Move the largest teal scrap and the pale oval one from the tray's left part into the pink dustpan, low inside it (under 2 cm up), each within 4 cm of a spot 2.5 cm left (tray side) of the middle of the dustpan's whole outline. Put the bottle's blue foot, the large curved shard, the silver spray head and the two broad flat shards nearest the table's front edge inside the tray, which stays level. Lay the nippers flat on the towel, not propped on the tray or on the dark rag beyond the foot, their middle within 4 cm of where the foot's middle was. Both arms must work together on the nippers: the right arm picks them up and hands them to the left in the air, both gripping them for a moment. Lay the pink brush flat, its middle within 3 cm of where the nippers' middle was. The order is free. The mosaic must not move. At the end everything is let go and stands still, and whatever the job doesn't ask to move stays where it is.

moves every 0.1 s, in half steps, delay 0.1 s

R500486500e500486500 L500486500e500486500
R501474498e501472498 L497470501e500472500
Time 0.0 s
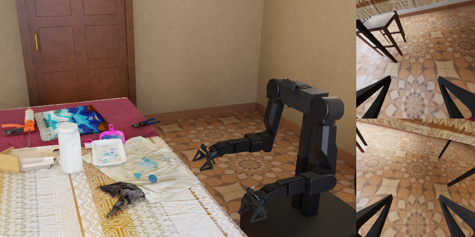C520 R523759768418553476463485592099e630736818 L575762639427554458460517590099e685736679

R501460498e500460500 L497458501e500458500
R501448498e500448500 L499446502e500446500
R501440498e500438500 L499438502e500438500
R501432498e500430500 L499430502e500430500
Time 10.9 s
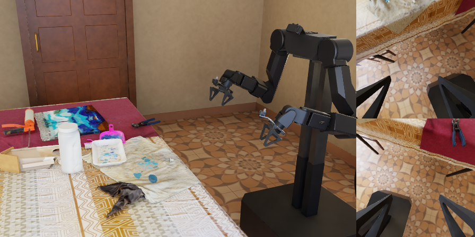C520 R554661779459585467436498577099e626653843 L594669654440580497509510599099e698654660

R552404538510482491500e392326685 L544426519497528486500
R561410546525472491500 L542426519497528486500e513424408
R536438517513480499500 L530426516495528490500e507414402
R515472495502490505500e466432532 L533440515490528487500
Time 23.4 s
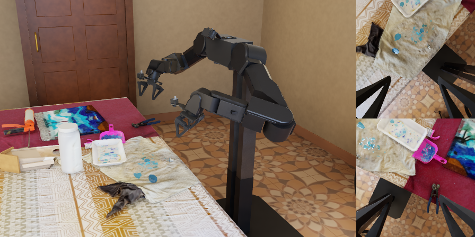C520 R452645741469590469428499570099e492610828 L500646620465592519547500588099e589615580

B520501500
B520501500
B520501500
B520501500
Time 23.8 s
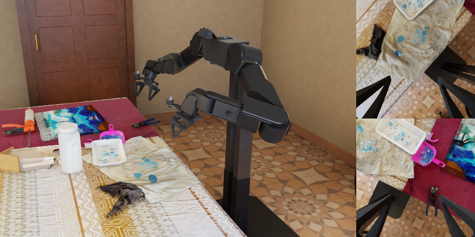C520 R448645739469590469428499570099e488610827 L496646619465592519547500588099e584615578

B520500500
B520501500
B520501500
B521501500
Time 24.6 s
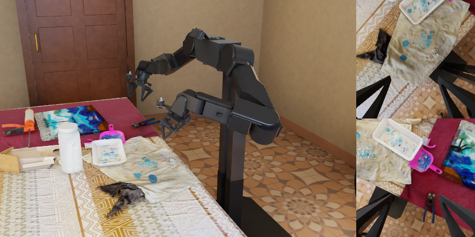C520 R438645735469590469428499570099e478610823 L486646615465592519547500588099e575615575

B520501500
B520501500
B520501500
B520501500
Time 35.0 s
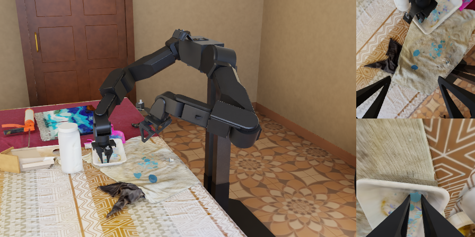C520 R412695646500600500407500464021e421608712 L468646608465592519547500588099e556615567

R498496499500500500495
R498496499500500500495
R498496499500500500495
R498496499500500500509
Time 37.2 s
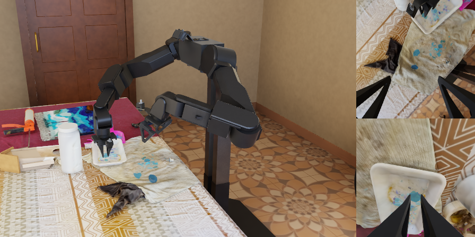C520 R412686654499600501410500457020e417603721 L468646607465592519547500588099e557615567

R505478569498482499500
R505482569498482499500
R501484574498484499500e491494576
R501490580500486500500e495496578
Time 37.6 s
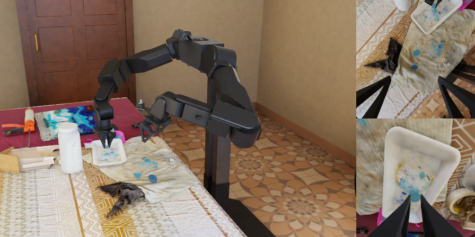C520 R412682665500600500415500448020e414600733 L468646607465592519547500588099e557615567

R503494574499488497500
R511500575499484497500
R509500575498484499500
R507502580501484498500
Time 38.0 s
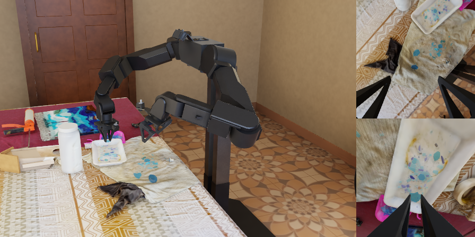C520 R411681681499600499422499438020e414597749 L468646607465592519547500588099e556615567

R504504581501486498500
R506506578501486498500
R507508580503486499500
R508512578503486499500e519508568
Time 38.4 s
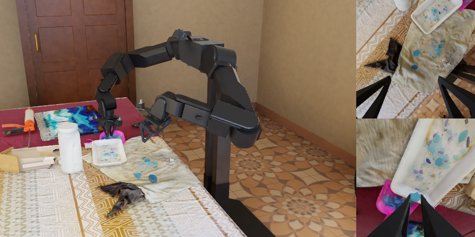C520 R410681694499600499428499430020e415596759 L468646607465592519547500588099e556615567

R510514577501486498500e521510566
R513524570498488495500
R513526561500488496500
R513524548499492497500
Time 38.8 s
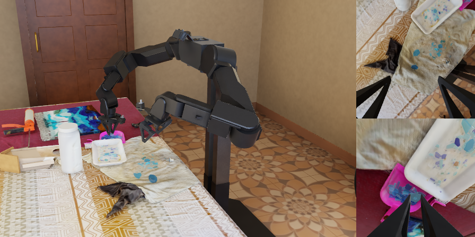C520 R409685710499600500437499422020e418596770 L468646607465592519547500588099e556615567

R514520540499494497500
R515516534501496496500
R511518521
R513522511
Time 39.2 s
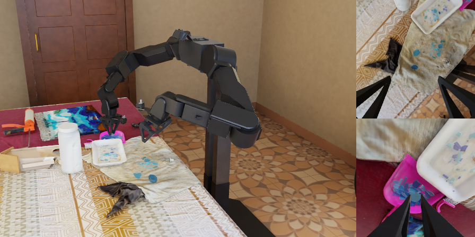C520 R409687715498600500440499420020e419597774 L468646607465592519547500588099e556615567

R515526512
R511524511
R509524510
R506526511
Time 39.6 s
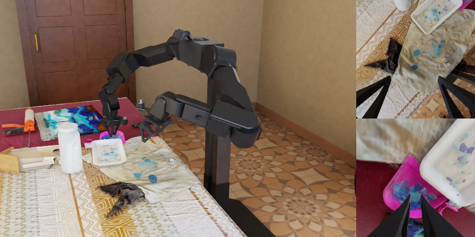C520 R410690715499600499441498419020e420598774 L468646607465592519547500588099e556615567

R506526513
R506520511501502496514
R506516511501500498513
R506514511503500499508
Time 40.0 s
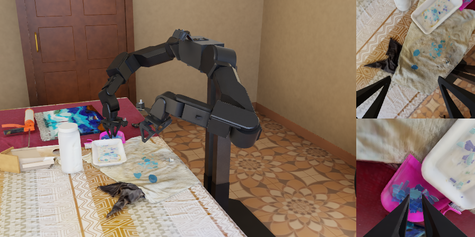C520 R410692716499600498441498419029e420599774 L468646607465592519547500588099e556615567

R512512509
R512512509
R510512508
R506508507
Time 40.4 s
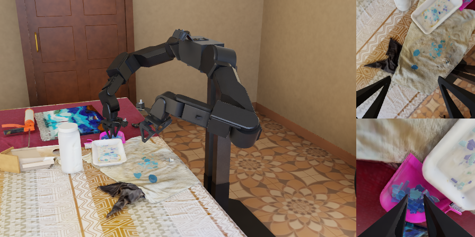C520 R410693716499600499441499419032e420599774 L468646607465592519547500588099e556615567

R500504504
hold
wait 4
R501472486500498500500
R502444473500496500500
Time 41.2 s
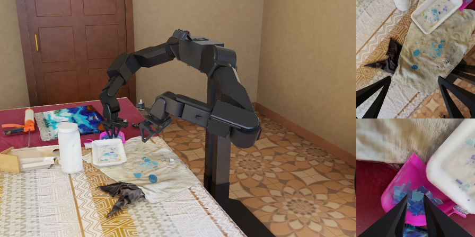C520 R411694717501600500441501420032e420600774 L468646607465592519547500588099e556615567

R494442439497486503500
R490448410491478505500
R501460395492476503500
R498470433497484503500
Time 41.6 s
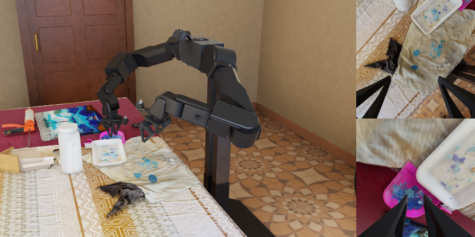C520 R412687709502600501447502415032e418598769 L468646608465592519547500588099e556615567

R490474438497486503500
R487478430499484504500
R489478408496480505500
R493478431496486505500
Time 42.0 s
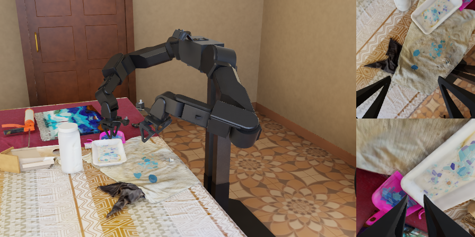C520 R413685695502600500459501409032e415598757 L468646608465592519547500588099e556615567

R490482443499488504500
R491486434499484502500
R490484410498480506500
R495482431497486503500
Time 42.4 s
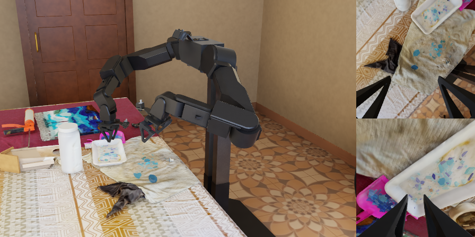C520 R413685684501600500468501405032e413598746 L468646608465592519547500588099e556615567

R491486441499488504500
R486492437500484504500e498468424
R493490413499482504500e502464402
R493482437498486506500
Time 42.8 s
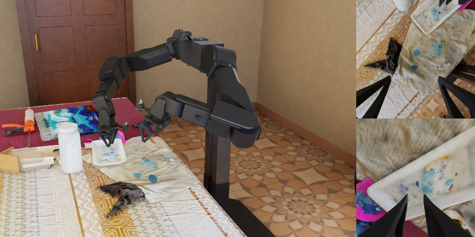C520 R414686674503600500476501403033e413597734 L468646607465592519547500588099e556615567

R491492445498488506500
R486502447500486504500
R494500433500486504500
R496492434498486506500
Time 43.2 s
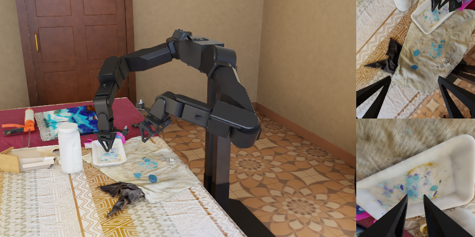C520 R414688662502600500487501401033e415595721 L468646607465592519547500588099e556615567

R489490461499492504500
R484496481500496504500
R484502481498496506500
R492504477498496506500
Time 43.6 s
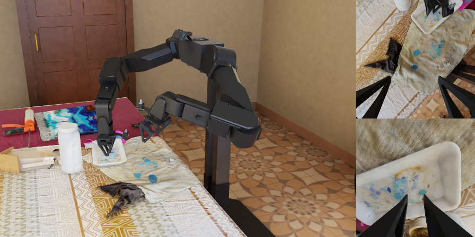C520 R414690658502600500490500400033e417594713 L468646607465592519547500588099e556615567

R499504480
R502506484
R503508486500496500500
R506512485
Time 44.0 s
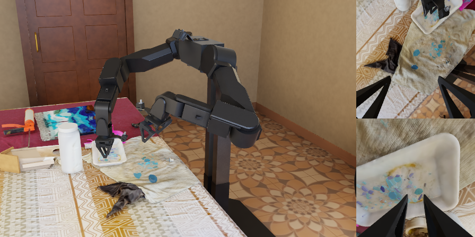C520 R412691656500600500491500400033e418595711 L468646607465592519547500588099e556615567

R506510485
R507504488
R506500491
R504496491
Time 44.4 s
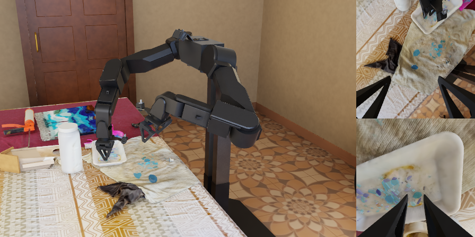C520 R412693655500600500492500400033e419596709 L468646607465592519547500588099e556615567

R504496491
R504496489
R504496489
R506496491
R501496496
hold
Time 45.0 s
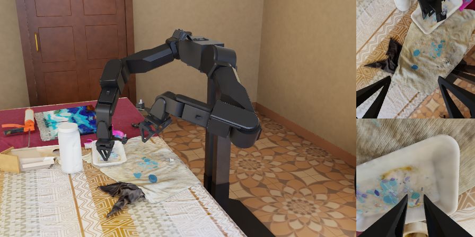C520 R413693654500600500493500400033e419596708 L468646607465592519547500588099e556615567

hold
R498500499
R496502500
R497504501
R497506501
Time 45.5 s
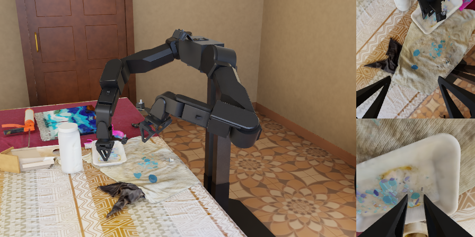C520 R412694654500600500493500400033e419596708 L468646607465592519547500588099e556615567

R500508500
R501512503
R504508501
R504504501
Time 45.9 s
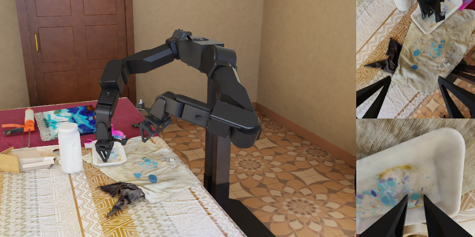C520 R412695654500600499493499400033e419596708 L468646607465592519547500588099e556615567

R504502501
R504502501
R504502501
R504502501
hold
hold
R504502500
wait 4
R502498501
R502494501
R502494501500498500495
R503494499500498500495
R502494501500498500495
R503494499498498499495
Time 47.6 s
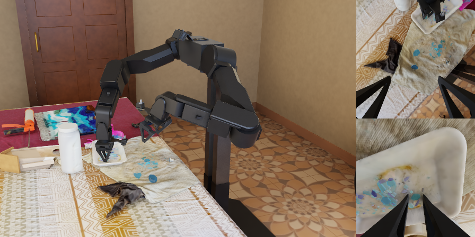C520 R412695654500600500493500400029e420596707 L468646607465592519547500588099e556615567

R502494501500498500495
R500494500500500500495
R500494500500500500495
R500494500500498500495
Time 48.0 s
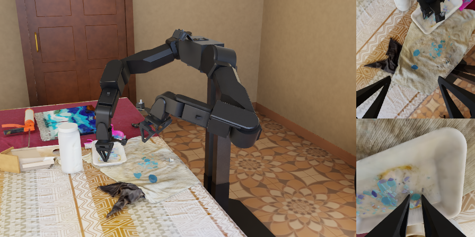C520 R412695654500600500493500400021e420596707 L468646607465592519547500588099e556615567

R500494500500498500495
R500494500500500500495
R500494500500500500495
R500494500500500500495
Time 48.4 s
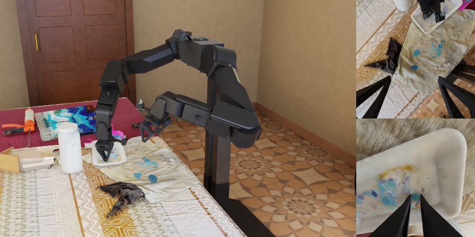C520 R412695654500600500493500400019e420596707 L468646607465592519547500588099e556615567

R498494499500500500495
R498494499498500499509
R498496499
R497496501
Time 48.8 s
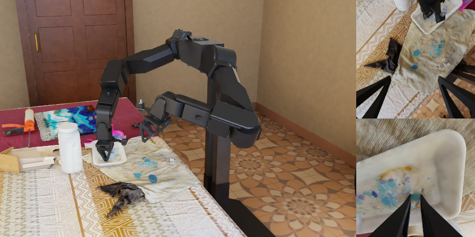C520 R413695654500600500493500400019e420596707 L468646607465592519547500588099e556615567

R496496500
R496496500
R496496500
R496496500
R496496500
R496496500
R496496500
R496496500
R496496500
R496496500
R497496501
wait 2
R499484502
R499470502
R496450522500494500500
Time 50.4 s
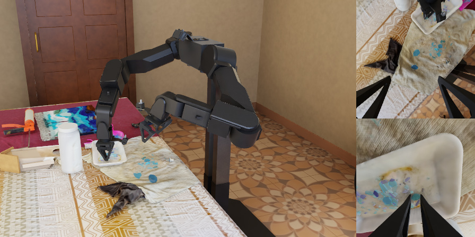C520 R413692655501600500493500400019e418594710 L468646607465592519547500588099e556615567

R495440545498488499500
R491454565500486500500
R495474573500486500500
R504486572502484501500
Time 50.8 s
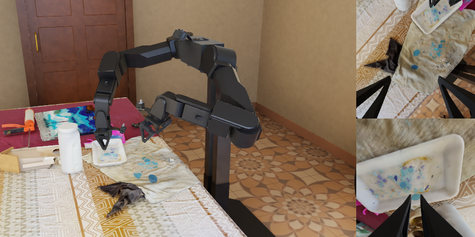C520 R409683665499600499500499400019e414587720 L468646607465592519547500588099e556615567

R508492546503490499500
R501492546501490498500
R498494555500488500500
R493494583502488501500
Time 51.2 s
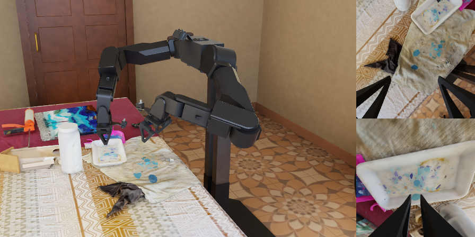C520 R409681675500600499508499400019e412583729 L468646607465592519547500588099e556615567

R496498554502492501500e495498550
R502500548503492499500e497502546
R510504547497488497500
R507510576501488496500
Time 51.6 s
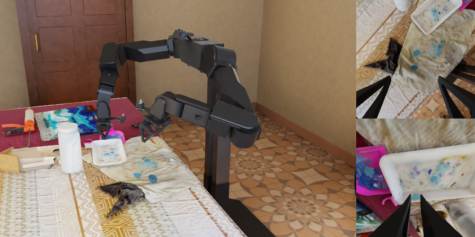C520 R407680686499600498515498401019e411580739 L468646607465592519547500588099e556615567

R503508559505494498500
R498504549502494501500e501504546
R499506551498488499500e505508558
R505514575500492496500
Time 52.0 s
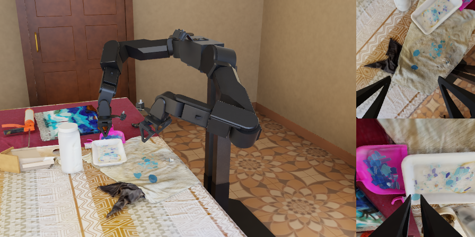C520 R404680697498600498521499402019e411579748 L468646607465592519547500588099e556615567

R510520556504496495500
R514526546504492495500
R506528539501488498500e509528542
R505530558503494497500e511532554
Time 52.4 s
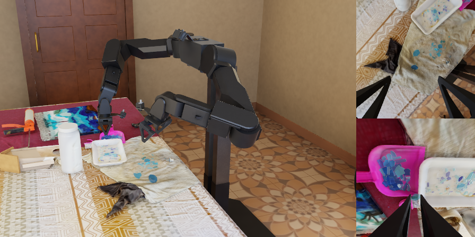C520 R402683707497600500529501404019e412580757 L468646607465592519547500588099e556615567

R516532547498500493500
R511522528
R510524517503496499500
R510530513e506536513
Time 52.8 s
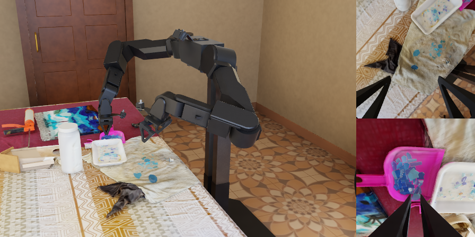C520 R402686713499600498529499404019e414583764 L468646608465592519547500588099e556615567

R512532513e507542516
R514530508500504496500
R498522510
R492522510
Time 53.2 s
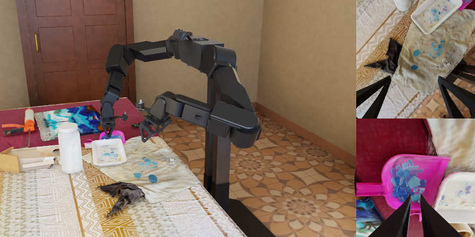C520 R404690714500600499531499405019e415588765 L468646608465592519547500588099e556615567

R497526512
R501522509
R500514506503502499514e506520507
R499510504503502499513e504518506
